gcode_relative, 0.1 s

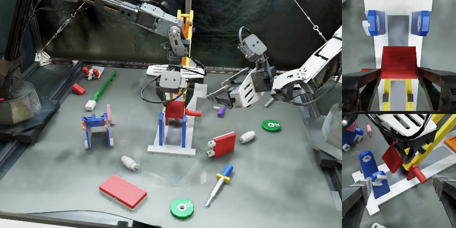R -28 -113 177, 44 81 -39, 88 -48 1, 66. L 34 0 90, 0 1 -100, -1 100 1, 51. Camera -745 -87 587, 82 11 -56, 13 -99 0

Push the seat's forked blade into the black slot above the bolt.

T1 G91 G1 X0.0 Y0.0 Z0.0 A0.0 B0.0 C0.0 S66.8
T2 G91 G1 X1.5 Y-0.1 Z-1.8 A0.0 B0.0 C0.0 S10.6
